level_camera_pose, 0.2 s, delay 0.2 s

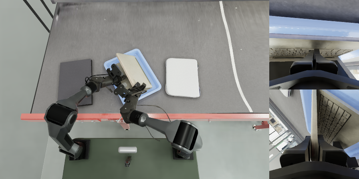R 8 776 301, 19 54 82, -62 71 -32, 12. L -75 852 387, 60 65 47, -60 -3 80, 0. Camera 897, -1 94 34, 100 1 0
R502694325519554582438571468012 L481713347560565547440497580000

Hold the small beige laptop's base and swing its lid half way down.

R502693325517553583438571467007 L481713347559565547440497580000
